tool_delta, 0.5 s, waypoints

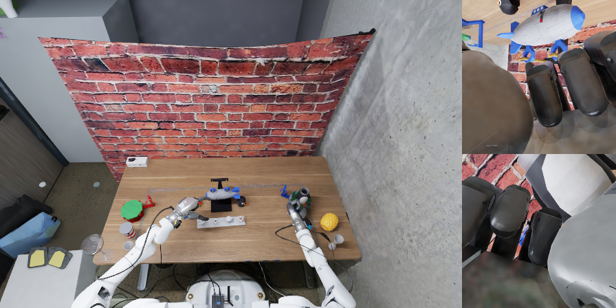R 410 1221 704, 59 -32 74, 78 1 -62, 86, tips -80 -115 229, -75 -222 227, -30 -140 134, -6 -137 140, 10 -146 127. L -142 1143 588, 58 81 12, 5 -18 98, 88, tips -72 122 218, -75 229 216, -28 153 120, -7 157 116, 12 162 110. Camera 1339, -1 76 65, 100 1 0

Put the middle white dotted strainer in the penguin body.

R545472449506494500502t500500500i500500500m500500500 L604481557497493465473t506514502i508483504m500500500
